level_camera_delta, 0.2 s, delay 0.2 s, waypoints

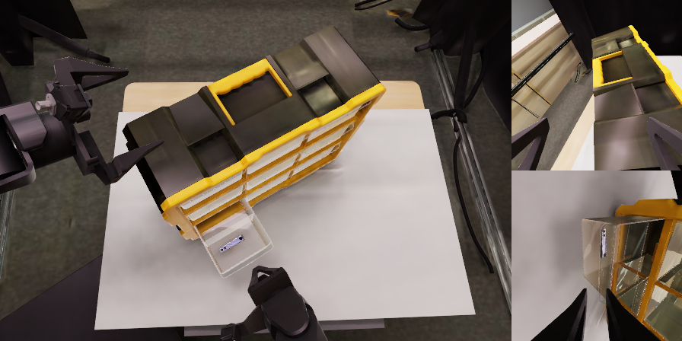R 33 648 26, -31 79 52, -43 -61 67, 19. L -141 401 223, 76 35 55, 46 31 -83, 99. Camera 776, 4 94 33, 100 -4 0

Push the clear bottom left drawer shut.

R496547494515501511501
